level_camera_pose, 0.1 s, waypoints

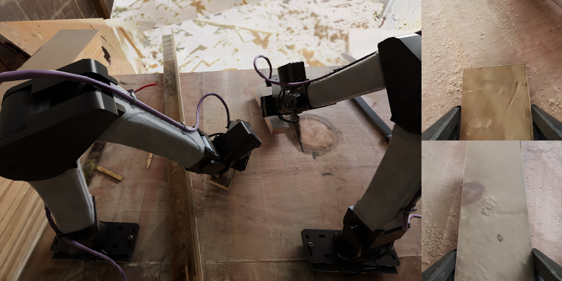R 203 512 521, -10 75 66, 99 0 16, 55. L 60 517 340, 29 72 63, 91 1 -42, 58. Camera 562, -2 81 59, 100 2 0
R551628380490575566599500516055 L515629335529572563591501458058

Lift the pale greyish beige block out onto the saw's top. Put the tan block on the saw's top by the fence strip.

R551631380490575566599499516015 L515633335529572563591500458017
